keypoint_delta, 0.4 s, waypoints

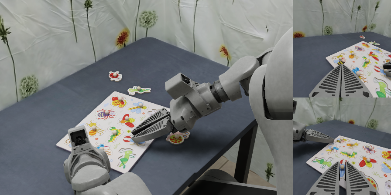R -25 726 858, -83 56 0, -1 0 100, 17. L -166 730 804, -21 46 86, 95 -12 30, 0. Camera 752, 0 57 82, 100 0 0

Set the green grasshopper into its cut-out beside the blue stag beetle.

R476471520516511462504512491 L500499500500502500500502500
